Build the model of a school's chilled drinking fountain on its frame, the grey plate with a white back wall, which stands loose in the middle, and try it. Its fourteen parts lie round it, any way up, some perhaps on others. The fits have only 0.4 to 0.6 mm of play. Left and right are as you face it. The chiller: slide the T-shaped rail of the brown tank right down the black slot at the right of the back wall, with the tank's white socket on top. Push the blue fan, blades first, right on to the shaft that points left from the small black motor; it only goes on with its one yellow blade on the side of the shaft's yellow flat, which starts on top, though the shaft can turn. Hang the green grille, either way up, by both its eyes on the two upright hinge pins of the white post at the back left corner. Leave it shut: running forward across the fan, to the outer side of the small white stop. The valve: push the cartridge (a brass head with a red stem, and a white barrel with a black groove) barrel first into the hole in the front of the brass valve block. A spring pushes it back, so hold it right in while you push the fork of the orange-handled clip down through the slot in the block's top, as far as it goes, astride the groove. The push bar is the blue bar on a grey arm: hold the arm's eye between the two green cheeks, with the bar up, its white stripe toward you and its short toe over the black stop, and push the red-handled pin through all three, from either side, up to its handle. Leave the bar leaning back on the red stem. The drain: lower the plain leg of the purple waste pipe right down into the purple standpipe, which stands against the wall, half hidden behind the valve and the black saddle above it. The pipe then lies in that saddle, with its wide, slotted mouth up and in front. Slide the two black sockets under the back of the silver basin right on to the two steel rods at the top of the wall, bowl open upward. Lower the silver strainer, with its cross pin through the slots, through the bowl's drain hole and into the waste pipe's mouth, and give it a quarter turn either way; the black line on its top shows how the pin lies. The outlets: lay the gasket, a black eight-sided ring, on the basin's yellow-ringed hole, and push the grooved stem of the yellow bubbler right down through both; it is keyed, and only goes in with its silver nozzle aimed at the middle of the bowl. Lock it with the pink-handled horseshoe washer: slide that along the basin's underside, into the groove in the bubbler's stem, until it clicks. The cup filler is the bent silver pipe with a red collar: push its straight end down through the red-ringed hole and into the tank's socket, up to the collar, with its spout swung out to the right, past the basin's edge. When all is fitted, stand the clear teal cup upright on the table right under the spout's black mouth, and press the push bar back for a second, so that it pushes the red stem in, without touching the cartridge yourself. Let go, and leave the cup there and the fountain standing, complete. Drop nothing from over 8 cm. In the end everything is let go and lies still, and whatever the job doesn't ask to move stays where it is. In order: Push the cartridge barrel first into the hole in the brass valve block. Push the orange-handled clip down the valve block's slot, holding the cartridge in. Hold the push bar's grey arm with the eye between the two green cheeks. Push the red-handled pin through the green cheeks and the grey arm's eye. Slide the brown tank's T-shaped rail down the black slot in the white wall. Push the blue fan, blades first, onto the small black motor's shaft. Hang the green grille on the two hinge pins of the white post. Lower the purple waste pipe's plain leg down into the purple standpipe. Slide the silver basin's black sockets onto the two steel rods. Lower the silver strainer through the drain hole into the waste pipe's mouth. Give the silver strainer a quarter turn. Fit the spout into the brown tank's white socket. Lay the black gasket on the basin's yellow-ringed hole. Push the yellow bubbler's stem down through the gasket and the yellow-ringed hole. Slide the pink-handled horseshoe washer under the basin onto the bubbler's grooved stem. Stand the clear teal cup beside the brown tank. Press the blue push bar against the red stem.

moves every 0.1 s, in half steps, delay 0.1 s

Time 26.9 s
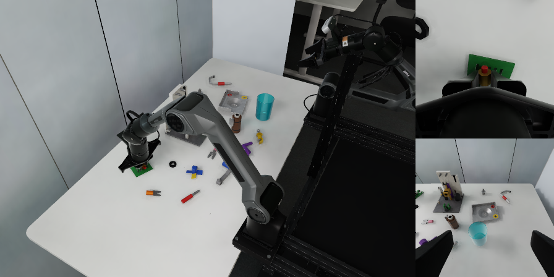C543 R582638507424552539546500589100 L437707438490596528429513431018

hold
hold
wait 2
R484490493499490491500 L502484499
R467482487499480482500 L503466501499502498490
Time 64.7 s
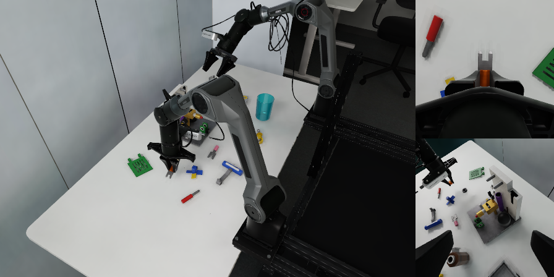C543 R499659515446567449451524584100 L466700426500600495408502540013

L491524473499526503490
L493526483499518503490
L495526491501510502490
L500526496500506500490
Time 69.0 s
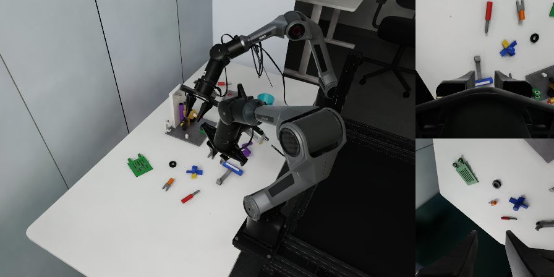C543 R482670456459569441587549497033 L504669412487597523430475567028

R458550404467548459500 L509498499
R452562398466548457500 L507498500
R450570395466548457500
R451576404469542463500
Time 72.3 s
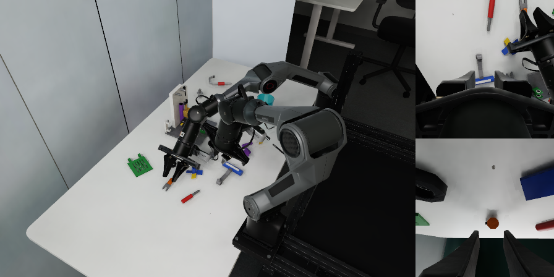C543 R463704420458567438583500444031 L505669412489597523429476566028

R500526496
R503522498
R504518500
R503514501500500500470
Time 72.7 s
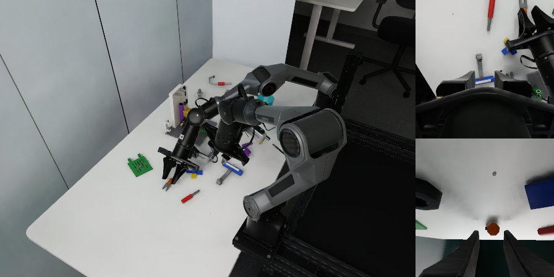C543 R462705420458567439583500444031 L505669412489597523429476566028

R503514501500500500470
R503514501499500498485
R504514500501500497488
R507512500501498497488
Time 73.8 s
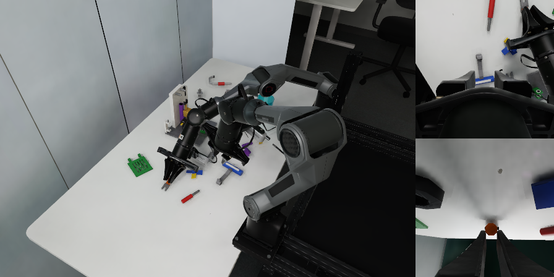C543 R462705420457566438583501444013 L505669412489597523429476566028

R504508502
R504508502
R503506501
R503506501
R503506501
R503506501
R503506501
R503504501
R503504501
R503504501
R503504501
R503504501
R503504501
R503504501
R503504501
R503504501
R503504501
R500478500497502499490
R495452499
R498442504499500503490
R498430508504496507490
R498420524517486518490
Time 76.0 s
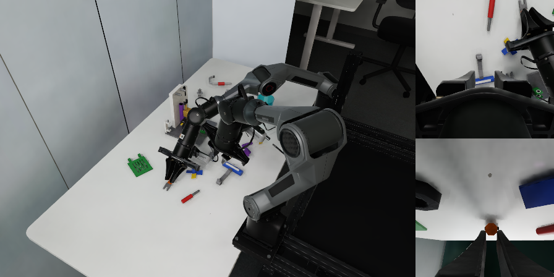C543 R464705420460568439583499445013 L505669412489597523429476566028

R496410537527478526490
R495402559537470536490 L498504529511490496500
R492398574546464543490 L496510560520480491500
R497400585550460542490 L494518589528466488500
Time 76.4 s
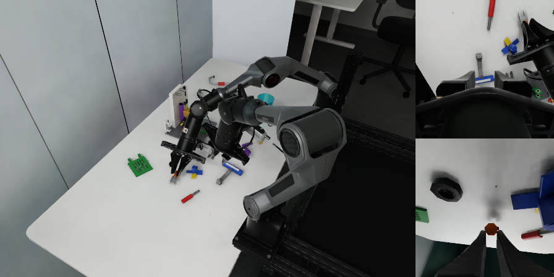C543 R468703425465575444589509456013 L505669412489597523428476566028

R499404589552458541490 L490520606533458485500
R504408590554456540490 L490522606535454484500
R505410592554454538490 L490524601535454484500
R506412594555452535490 L492526593535452484500
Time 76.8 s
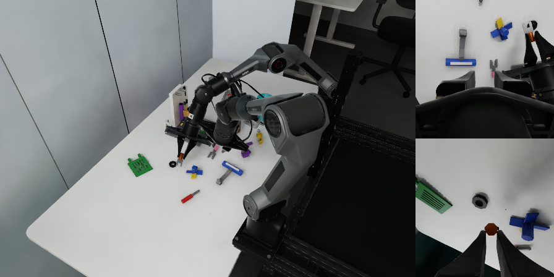C543 R473696441466585460594533491013 L505673428491592537413474543028

R507412595555452535490 L493526587535452484500
R507412595556452532490 L496524581532450484500
R505412596555452530490 L498526573531452482500
R504410597556450528490 L499528566531452482500
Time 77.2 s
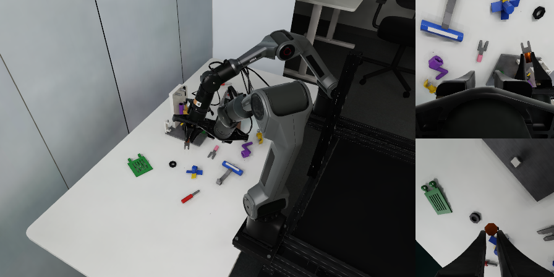C543 R479691457467592478588538529013 L505677442487586550404478514028

R505410599556450525490 L499526561532452484500
R501410601557450522490 L496526553531452482500
R499410600559452521490 L497524546531452482500
R493412595555456519490 L496522541532454484500
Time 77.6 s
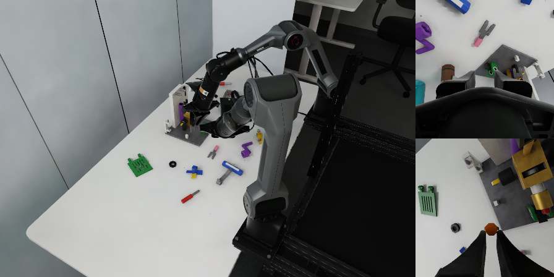C543 R484685473466594497572528564013 L506681453481578560402488485028

R489414588551458516490 L495522540533456485500
R483422570543466514490 L491518536533454485495
R481430559536472514490 L489516532534454487495
R478442541525480515490 L488512530533454490500
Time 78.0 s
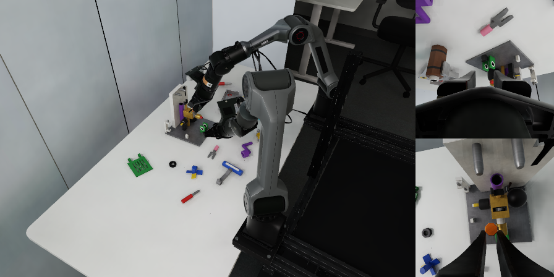C543 R485680487465592515554507584013 L506684460472569567408501460025

R476452530518486515490 L485510530534456491500
R473458518509492516490 L481504532537458492500
R471462510503494517490 L480500533538458494500
R471468505498498517490 L478500534539460496500
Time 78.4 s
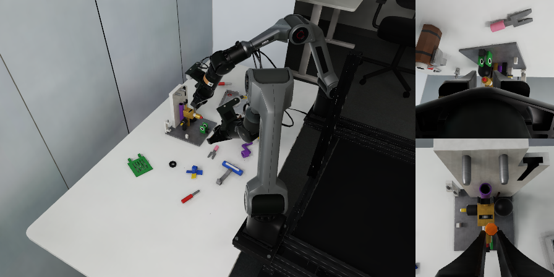C543 R486680492465591522548498587013 L505687465460559570421515441023

R473472504498498517490 L478498534537460497500
R471468503498500517490 L476500535538462498500
R470464501497498518490 L476500535538462501500
R469464499497500518490 L475502536538464501500
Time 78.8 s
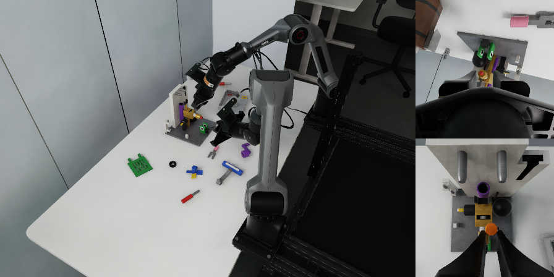C543 R486682493465591523548496588013 L503688471446547570436531430023

R467460499497500518490 L475504536536466502500
R467456499497500518490 L475504536532470502500
R466454497495498519490 L476506535527472503500
R467456496497498518490 L474506531523476503500
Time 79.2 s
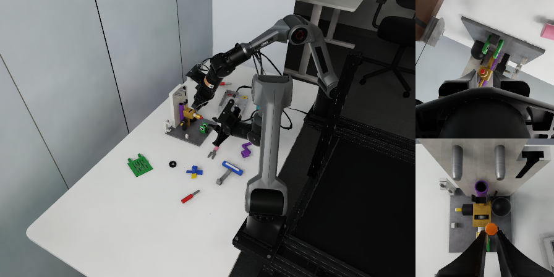C543 R487683493465591523548496588013 L500690478434535567449545426023

R470458497496498516490 L475506529521480504500
R470460497496498516490 L475504524516484504500
R473464497497498515490 L473504521514486504500
R476470498498498513490 L472502516511488503500
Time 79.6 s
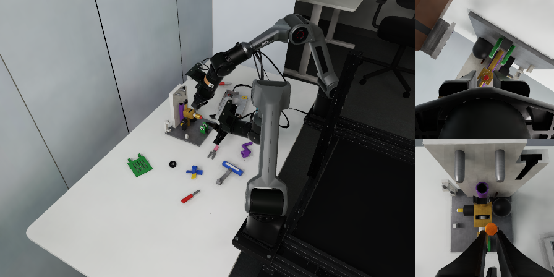C543 R486681493463590522548498588013 L497692484428529563457553427023

R482480501499500510490 L474500515509488504500
R498496504 L471500510505490504500
R523524503502502487490 L472498507503492505500
R528530500503502485490 L478498501501496506500
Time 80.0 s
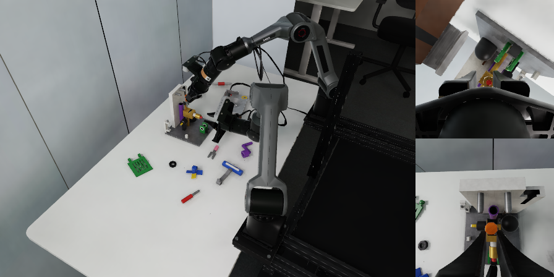C543 R479674493452585520546505588013 L495693488425526561461558428023

R525528499501502486490 L483500498499496505500
R520526498500502488490 L488500495499498505500
R515520498500500493490 L490498494499498505500
R510512497 L490498494499498505500
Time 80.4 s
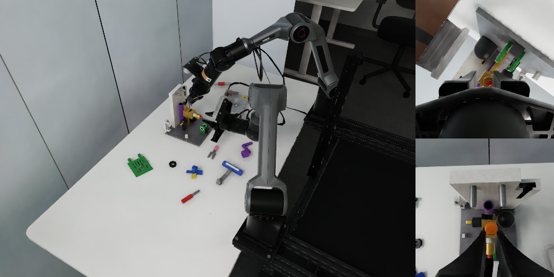C543 R481676493456587522548502588013 L494693488425526561462558428023

R503506498 L490500494499498505500
L490498494
L494498497
L496498498
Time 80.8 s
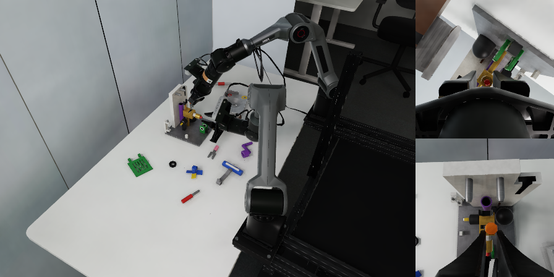C543 R482678494458588522548501588013 L493693488424525560462557428023

hold
hold
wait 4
R500500500 L508496493
R501500502 L513492486501502497500
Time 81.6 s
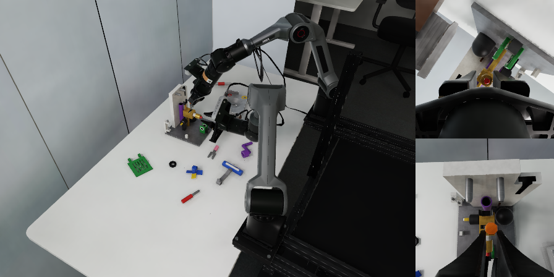C543 R482678494458588522548501588013 L492693487423524559462557427023

L514486476499502494500
L516476472502502492500
R499496503 L519468466502502487500
R499496503 L520466458501504486500
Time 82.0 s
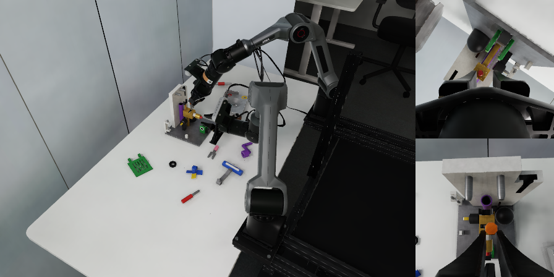C543 R483678493458588521548501588013 L493691483424526559462556426023

R499496503 L512462449498504480500
R499496503 L505460441496502477500
L499458438495504475500
L491458438496504473500
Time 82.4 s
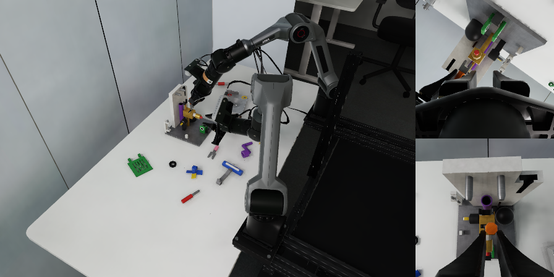C543 R483678493458588521547501588013 L494684474427534559466558426023

L485462439496506473500
L485464442496506473500
L485466446495508475500
L484468449495508475500
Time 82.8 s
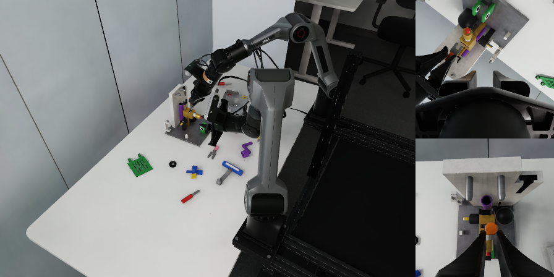C543 R482678493458588521547501588013 L490677463433545559473560425023

R499496491508490498490 L483470452494510478500
R502496483517478493490 L483470452495510480500
R503494477524468490490 L483468452495510484500
R503494477531462489490 L483468452496512486500
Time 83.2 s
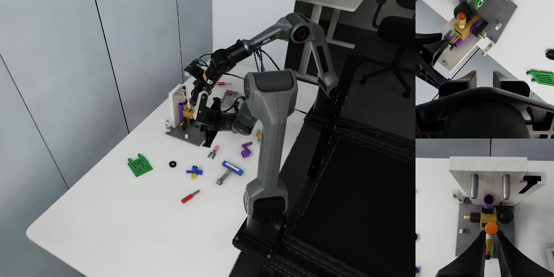C543 R483678492458588522542498591013 L486671454440553560478562424023

R501494478532460491490 L485468451496512489500
R500494479532460491490 L484470449494512490500
R500498479533460490490 L484470445492512493500
R500500479535460489490 L482470441491512496500
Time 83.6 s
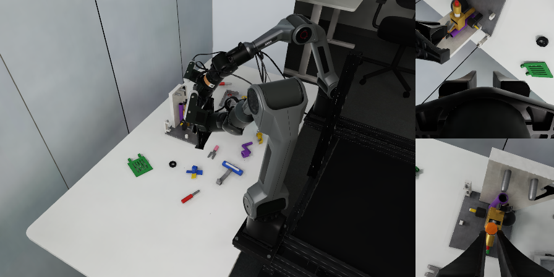C543 R483677488456586525520482596013 L481665446445557561479562424023

R500504479535460489490 L482472437490512499500
R500506479534462487490 L482474434487512501500
R498506480532462488490 L483478427484510505500
R498508480533462490490 L482482422482508506500
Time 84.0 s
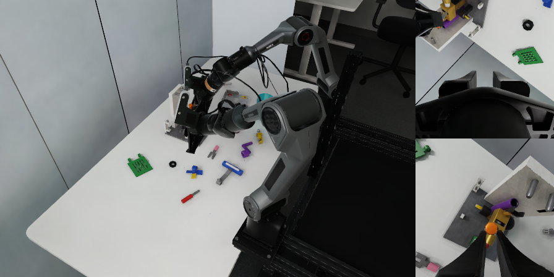C543 R483676484455585528500468595013 L477660436447559561476559423023

R497506488524474493490 L492490447488506503500
R497508488524476493490 L494494446485506502500
R499510487525474492490 L491494438481506504500
R500512488524476493490 L492496442484504505500
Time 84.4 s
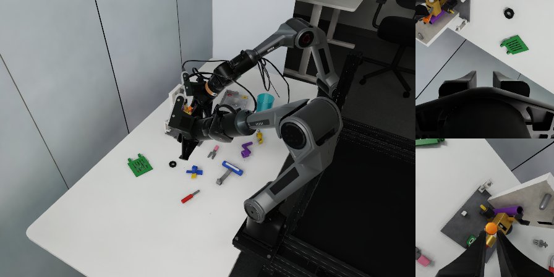C543 R482677481453582531480456587013 L473657424446562557473551418023

R501512486525476492490 L493498437481502504500
R501514486527476491490 L493500428480500505500
R502516487524476490490 L494502427479500503500
R502516487524476490490 L498506425476498502500
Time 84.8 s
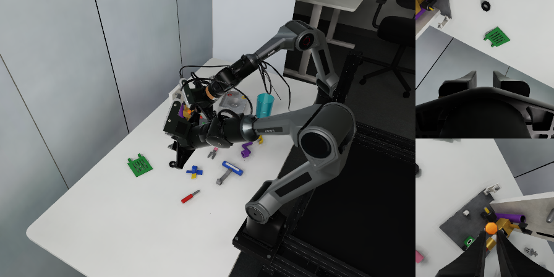C543 R482678478450580533466447578013 L470656413443566550471541413023

R502514487525476492490 L499510419476498502500
R501516486525476492490 L498512413473496502500
R503518485525476492490 L502514413472494500500
R503518485525476492490 L506516415473492497500
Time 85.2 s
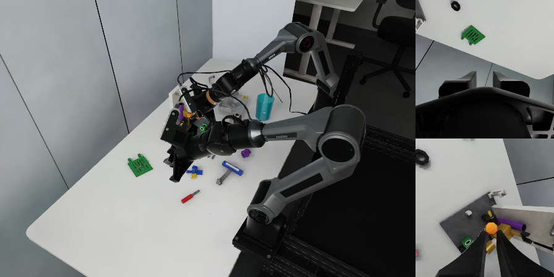C543 R481679475448578534455441567013 L468657399440570539473528408023

R501518486525476492490 L509520412473490497500
R502516492519482493490 L510516438482492497500
R502518492519482493490 L514518441483492494500
R502518487522480494490 L517522434482490492500
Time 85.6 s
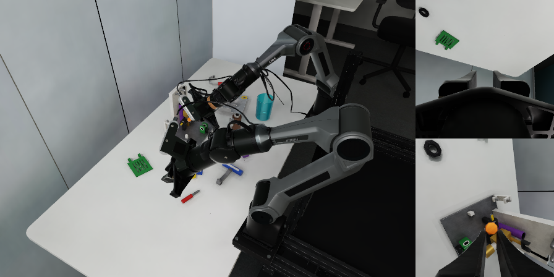C543 R481680472446576535445436554013 L468660386438574526479515404023

R502520483524478493490 L520528419479486492500
R502518487520482495490 L518522443484492493500
R501520486520482495490 L524528446486490492500
R500520484520480495490 L528534442487486489500
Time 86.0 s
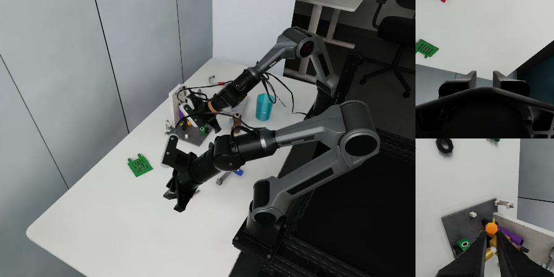C543 R481682470444575536438433542013 L470663375439578514485506401023

R500522479522476494490 L536542430486480485500
R501518486518482494490 L527532452490486487500
R501524481522478494490 L518516476496492493500
R498530473526472494490 L510506494
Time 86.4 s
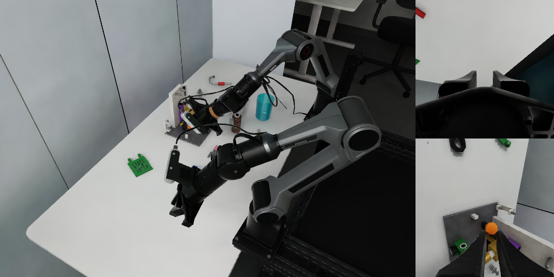C543 R481683467442573536433432530013 L473668366442582504493500400023

R500538465533464492490 L506502499
R502544460534460491490 L505500501
R502548460534462491490 L505500501
R501550462533464492490 L504500500
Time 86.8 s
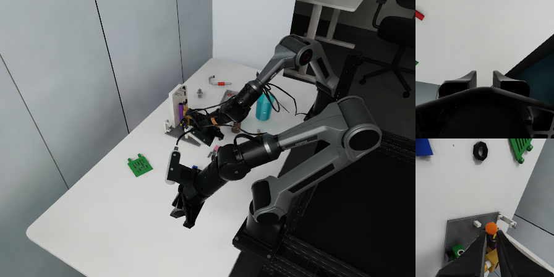C543 R481689462438570535427432505013 L474669365443582503494499400023

R502552471526472494490
R501550478519478496490
R501544486514484496490
R502538492509492499490
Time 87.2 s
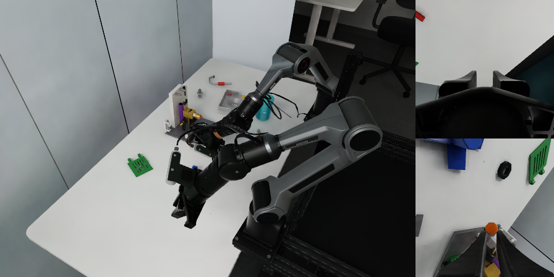C543 R481696457435568534425436485013 L475669365443582503494499400023

R502532496505496501490
R502528499
R502526499
R503520501
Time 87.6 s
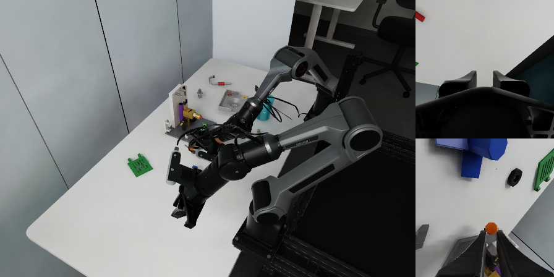C543 R481700456434567533426436481013 L475669365443582503494499400023

R501520502
R501522502
R501524502
R501518502
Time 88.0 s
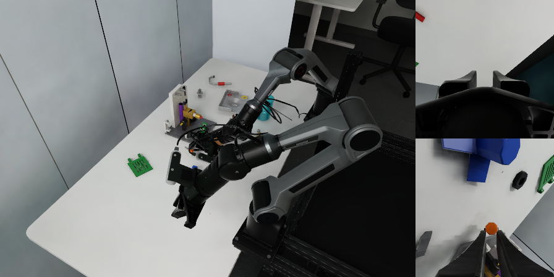C543 R481703456434567533426436481013 L475669365443582503494499400023

R501512502
R499506503503502501516
R501506502503502501516
R499506503503502501512
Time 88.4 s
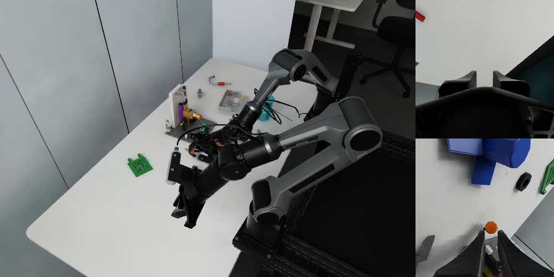C543 R481704456434567533425436481021 L475669365443582503494499400023

R499506503
R498504501
hold
R498496501
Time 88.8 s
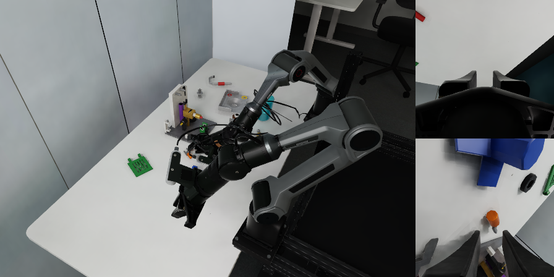C543 R481705456434568534425437480028 L475669365443582503494499400023

hold
hold
hold
hold
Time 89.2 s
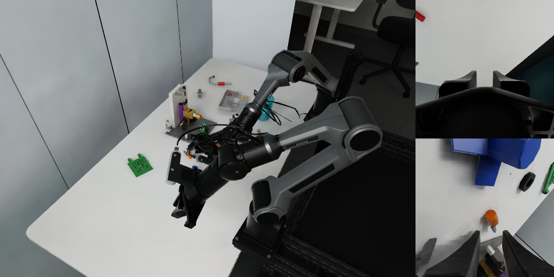C543 R481705456434567534425436481028 L475669365443582503494499400023

R505484497 L491500517500508496500
R513468495 L481498532499516491500
R526448494 L474498555496526486500
R540436497 L476506570495532480500
R559432510 L484516584492536475500
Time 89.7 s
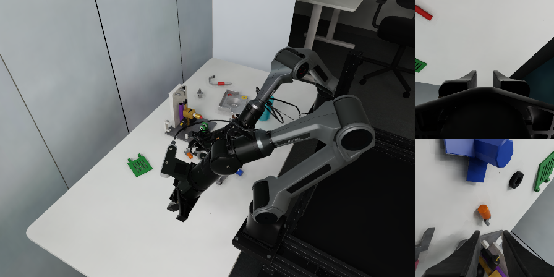C543 R483699455433566534426435480028 L471668371447584508485500401023

R571434523 L492520590489538474500
R582440538 L501524597488540475500
R586444547 L506526598484540477500
R595452556501504497500 L510526601482538478500
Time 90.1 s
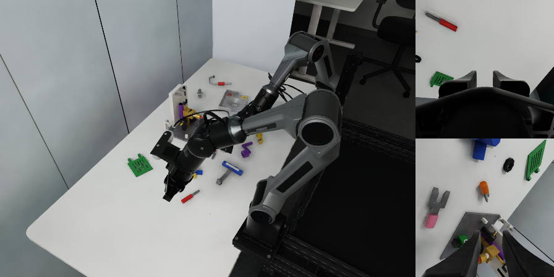C543 R493687458433566534426436479028 L470671386462592514464499407023

R604456562 L514528599481536479500
R613468566 L518528598480534482504
R617478569501500497500 L520530597479534484500
R614490563 L521532599477534488500
